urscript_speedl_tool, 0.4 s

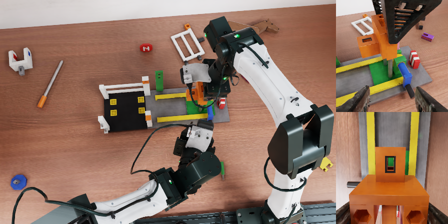R 122 760 341, -23 97 -3, -10 1 100, 58. L 97 750 217, 25 40 88, 96 0 -27, 40. Camera 910, 1 94 33, 100 -1 0

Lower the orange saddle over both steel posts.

speedl(in_tool([-0.022, 0.002, 0.095, 0.00, 0.03, 0.00]), a=5) # right
rq_move(139) # right
speedl(in_tool([0.000, 0.000, 0.000, 0.00, 0.00, 0.00]), a=5) # left
rq_move(149) # left
